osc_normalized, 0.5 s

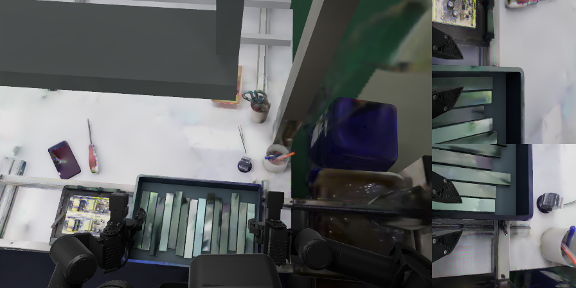R 299 -110 122, 38 9 -92, 3 -100 -8, 39. L 305 304 122, 58 1 -81, 0 -100 -1, 41. Camera 67 25 1281, 39 3 -92, 7 -100 0

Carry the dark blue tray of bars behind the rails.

[0.008, 0.003, -0.090, 0.004, 0.004, -0.005, 1.00, 0.002, 0.003, -0.097, -0.002, -0.005, -0.001, 1.00]
